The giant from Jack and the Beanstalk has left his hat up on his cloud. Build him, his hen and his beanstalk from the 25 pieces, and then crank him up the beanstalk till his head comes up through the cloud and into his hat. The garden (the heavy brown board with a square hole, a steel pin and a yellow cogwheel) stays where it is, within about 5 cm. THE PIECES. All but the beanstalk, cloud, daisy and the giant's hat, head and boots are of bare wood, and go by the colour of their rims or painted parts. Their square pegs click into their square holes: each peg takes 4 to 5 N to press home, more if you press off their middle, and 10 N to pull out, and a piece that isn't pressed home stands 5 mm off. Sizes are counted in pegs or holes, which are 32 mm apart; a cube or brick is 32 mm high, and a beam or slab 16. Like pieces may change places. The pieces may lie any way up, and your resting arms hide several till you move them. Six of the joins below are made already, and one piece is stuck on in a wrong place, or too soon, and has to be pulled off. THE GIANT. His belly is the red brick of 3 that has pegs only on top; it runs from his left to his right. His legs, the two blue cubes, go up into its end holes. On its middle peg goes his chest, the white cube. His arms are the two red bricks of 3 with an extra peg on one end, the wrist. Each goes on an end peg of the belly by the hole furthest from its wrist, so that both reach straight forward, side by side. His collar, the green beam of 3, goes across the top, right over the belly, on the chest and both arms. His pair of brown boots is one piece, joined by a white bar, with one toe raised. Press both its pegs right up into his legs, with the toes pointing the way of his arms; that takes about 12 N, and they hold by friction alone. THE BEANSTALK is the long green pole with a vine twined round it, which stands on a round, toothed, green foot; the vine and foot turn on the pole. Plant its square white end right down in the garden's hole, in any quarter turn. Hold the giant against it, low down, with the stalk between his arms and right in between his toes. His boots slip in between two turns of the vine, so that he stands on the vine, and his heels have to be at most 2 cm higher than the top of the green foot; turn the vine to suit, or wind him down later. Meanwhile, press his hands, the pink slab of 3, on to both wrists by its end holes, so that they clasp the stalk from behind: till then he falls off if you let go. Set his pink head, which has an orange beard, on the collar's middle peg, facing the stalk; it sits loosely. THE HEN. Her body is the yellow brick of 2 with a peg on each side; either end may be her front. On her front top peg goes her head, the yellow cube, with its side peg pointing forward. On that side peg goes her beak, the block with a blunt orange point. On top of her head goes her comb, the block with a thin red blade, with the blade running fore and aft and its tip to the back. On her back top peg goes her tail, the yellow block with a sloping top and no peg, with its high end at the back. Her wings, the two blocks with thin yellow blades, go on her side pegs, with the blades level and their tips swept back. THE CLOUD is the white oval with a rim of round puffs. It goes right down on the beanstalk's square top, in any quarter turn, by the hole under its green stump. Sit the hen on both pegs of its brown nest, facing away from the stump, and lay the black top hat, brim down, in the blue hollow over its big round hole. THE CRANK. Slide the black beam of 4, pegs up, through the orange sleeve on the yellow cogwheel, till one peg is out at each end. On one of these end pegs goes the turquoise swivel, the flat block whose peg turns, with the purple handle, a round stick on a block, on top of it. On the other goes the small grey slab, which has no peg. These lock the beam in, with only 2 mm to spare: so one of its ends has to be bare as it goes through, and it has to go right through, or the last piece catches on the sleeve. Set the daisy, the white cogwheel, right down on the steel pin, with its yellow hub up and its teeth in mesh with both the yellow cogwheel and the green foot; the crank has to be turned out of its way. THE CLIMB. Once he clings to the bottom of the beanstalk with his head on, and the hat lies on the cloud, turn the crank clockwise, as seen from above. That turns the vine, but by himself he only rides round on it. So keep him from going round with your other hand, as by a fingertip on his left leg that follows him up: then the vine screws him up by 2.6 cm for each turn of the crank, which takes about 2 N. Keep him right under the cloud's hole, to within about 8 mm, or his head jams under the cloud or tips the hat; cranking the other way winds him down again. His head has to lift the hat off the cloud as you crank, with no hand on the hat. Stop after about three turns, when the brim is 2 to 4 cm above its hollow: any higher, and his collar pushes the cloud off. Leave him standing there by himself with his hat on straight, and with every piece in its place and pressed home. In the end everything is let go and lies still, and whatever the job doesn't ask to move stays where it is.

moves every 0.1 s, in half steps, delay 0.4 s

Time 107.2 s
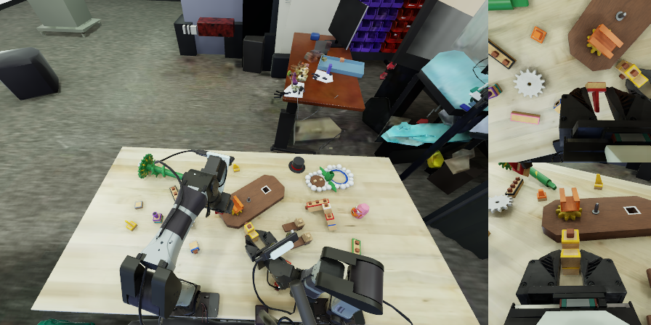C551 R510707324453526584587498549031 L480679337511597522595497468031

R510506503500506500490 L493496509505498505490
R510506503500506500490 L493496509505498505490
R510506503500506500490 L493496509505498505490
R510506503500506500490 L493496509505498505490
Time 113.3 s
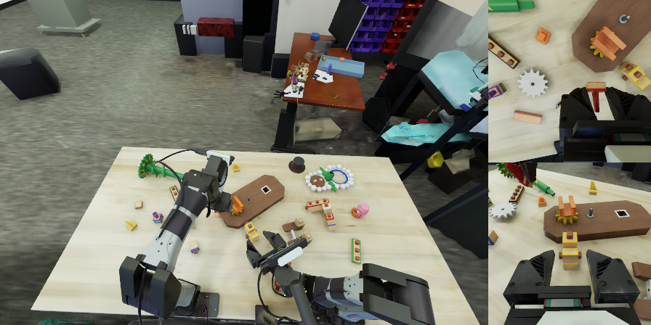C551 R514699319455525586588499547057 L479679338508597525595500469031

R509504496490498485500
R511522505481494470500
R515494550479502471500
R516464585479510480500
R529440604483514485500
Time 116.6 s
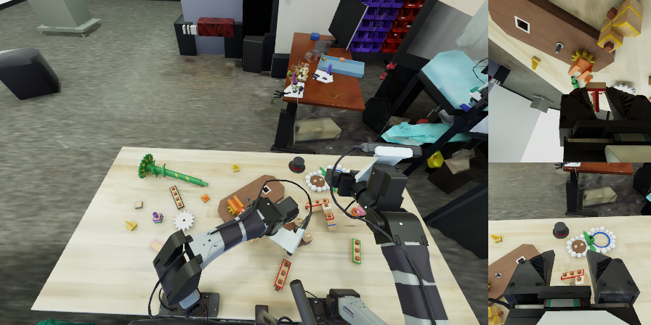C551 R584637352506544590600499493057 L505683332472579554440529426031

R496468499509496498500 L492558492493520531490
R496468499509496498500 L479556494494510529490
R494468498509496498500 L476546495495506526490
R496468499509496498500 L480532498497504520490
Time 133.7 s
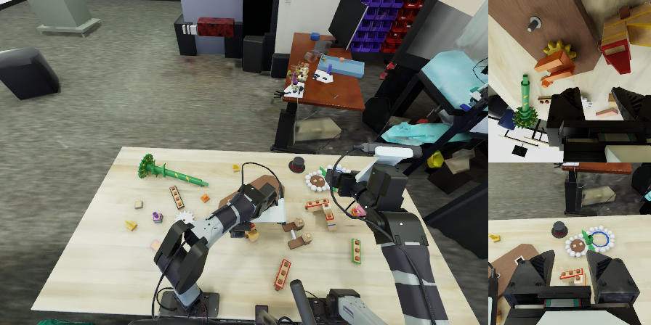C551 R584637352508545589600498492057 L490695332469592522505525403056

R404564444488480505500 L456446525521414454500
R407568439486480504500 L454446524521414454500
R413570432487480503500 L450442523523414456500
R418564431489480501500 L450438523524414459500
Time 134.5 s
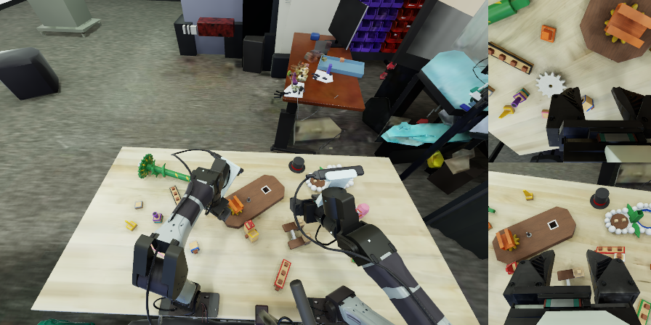C551 R552660338485559579598501518057 L471688338493599513586513451056

R388558498502486509500 L479460515519476493500
R386574506499488504500 L489464511518488497500
R397588496496488499500 L494466513517494499500
R409590485495488496500 L495466511517496499500
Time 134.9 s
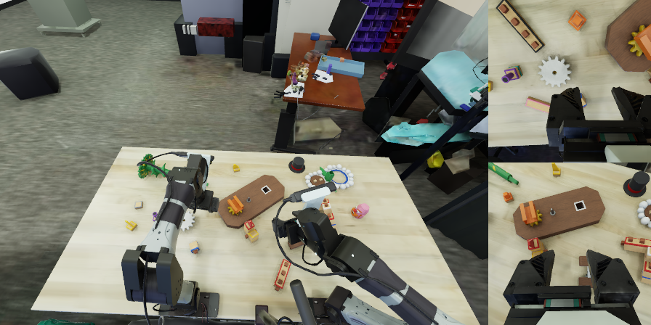C551 R536672326472563573594501534057 L461684339499598517599503487056

R434568484497490497500 L495466511516498500500
R454548487498492499500 L494466513516498500500
R475518499 L492466512516498500500
R486502504 L492466512516498500500
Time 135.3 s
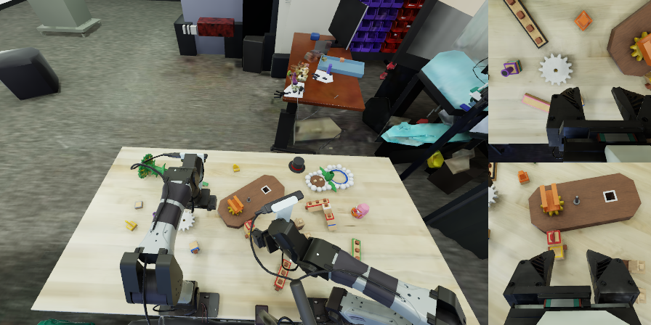C551 R520688323468568566590499544057 L460683339500598518600501494056

R490496506 L493466510516498500500
R495496505 L492466512516498500500
R497498503 L492468512516498500500
R497500503 L492466512516498500500
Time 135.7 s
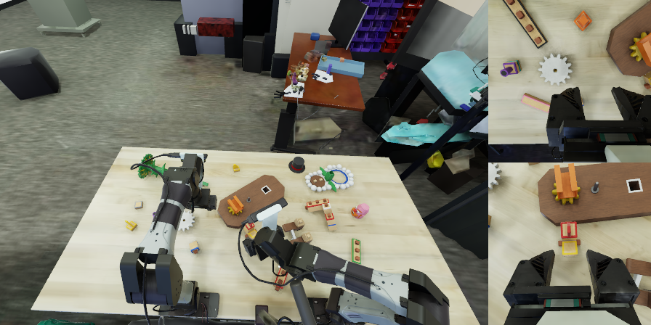C551 R514697320467571562587498548057 L460683339501598518600500494056

R497500503 L492466512516498502500
R497500503 L492466512516498502500
L493468510516498502500
L493468510516500502500
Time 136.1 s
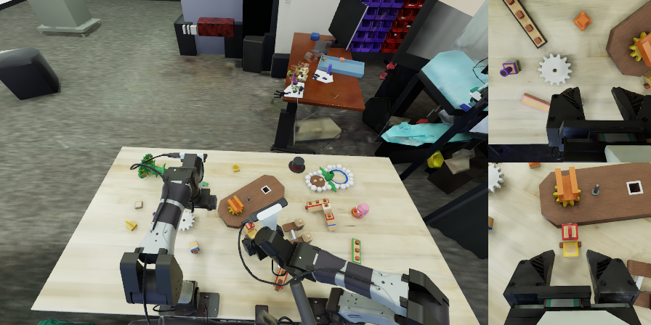C551 R513696320466570563588499548057 L460683339501598518600500494056

L493470510516500502500
L493470510516500502500
L493470510516500502500
L493470510516500500500
L493470509515500500500
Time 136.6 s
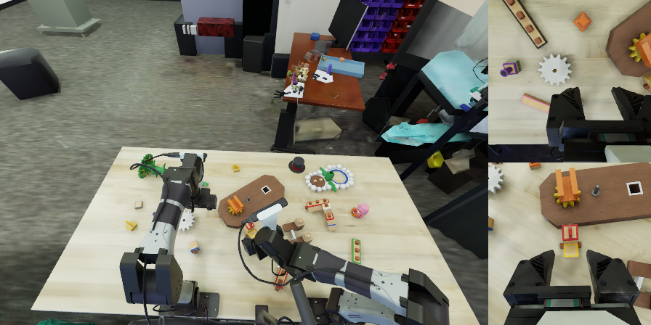C551 R513696321466570563588499548057 L460683340501598518600500494056

L493472509514500502500
L495478511512500501500
L495480511510500501500
L495480511510500501500
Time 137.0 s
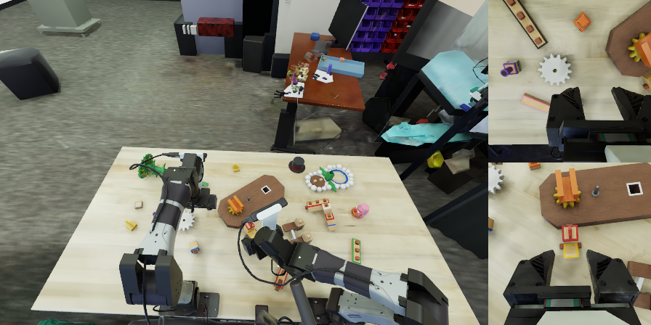C551 R513696321466570563588499548057 L460682339501598519600500494056

L495480511510500501500
L495480511510500501500
L495480511510500503500
L495480511510500503500
L495482511510500503500
L495482509510500501500
L495484509510500501500
R496508507 L495484509510500501500
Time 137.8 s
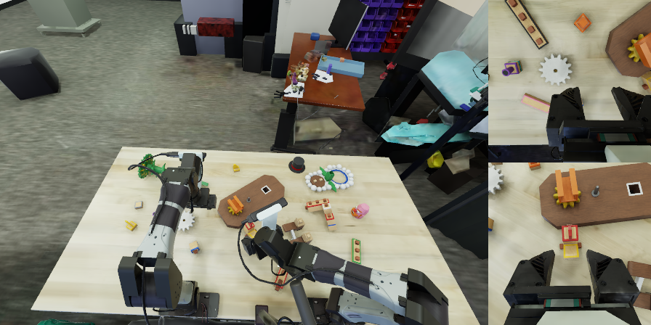C551 R513696321466570563588499548057 L460681340501598521600500495056

R494516515501496498500 L495484509510500501500
R480518528501494502500 L495484509510500503500
R470514533504492507500 L495484509510500503500
R466506532506492510500 L495484509510500501500
R470506525504492507500 L495486509508500500500
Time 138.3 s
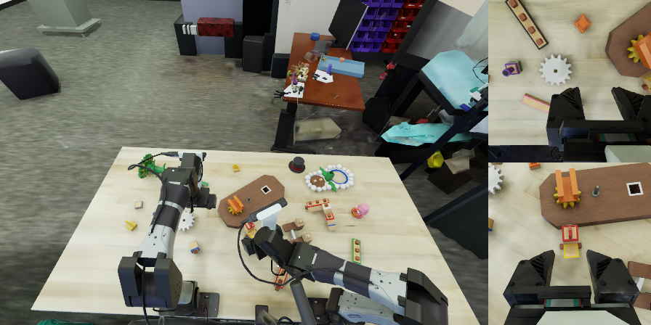C551 R512697321466570563588499548057 L460681340501598521600500495056

R478508519503494505500 L495486509508500500500
R485512517 L495486509508500502500
R490512514499496502500 L495486509508500502500
R491510510 L497486510508500502500
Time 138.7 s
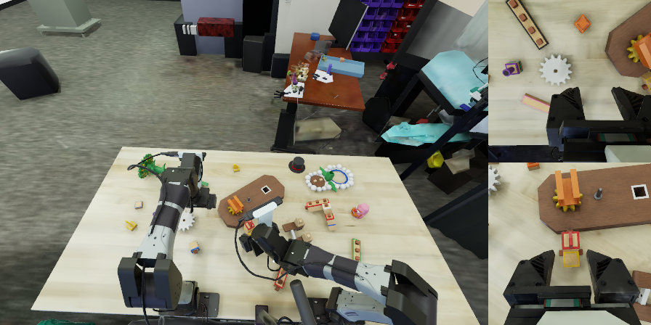C551 R510701325465569563587499549057 L460681340501598521600500495056

R493510509498498499500 L497486510508500500500
R496510507 L497486510508500500500
R497512510498498499500 L498486508508500502500
R497508510 L497486510508500502500
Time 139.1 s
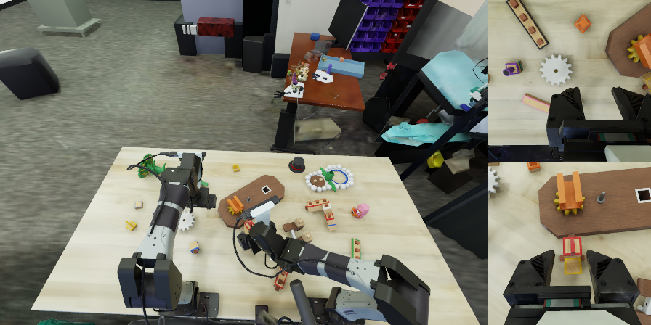C551 R508703327465569564587499550057 L460681340501598521600500495056

R496504507 L497486510508500502500
R495500503 L497486510508500500500
R496500501 L497486510508500500500
L498486508508500502500
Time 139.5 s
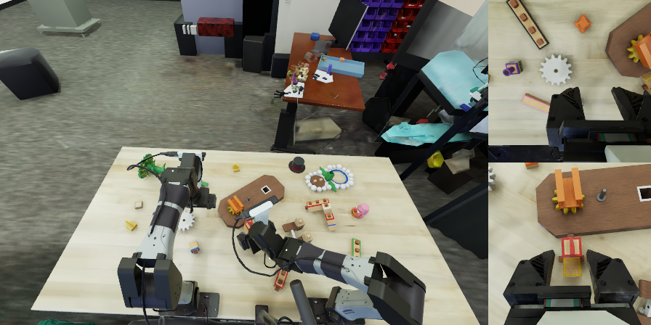C551 R508706328466570563587498549057 L460681340501598521600500495056

L497486510508500502500
L497486510508500502500
L497486510508500500500
L497486510508500500500
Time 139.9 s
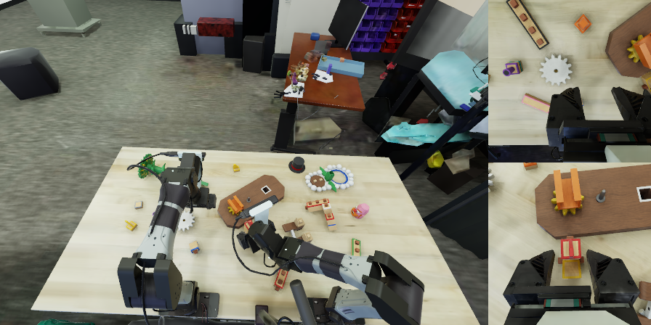C551 R508706329466569563587498549057 L460681340501598521600500495056

L498486508508500500500
L497486510508500502500
L497486510508500502500
L497486510508500502500
L497486510508500500500
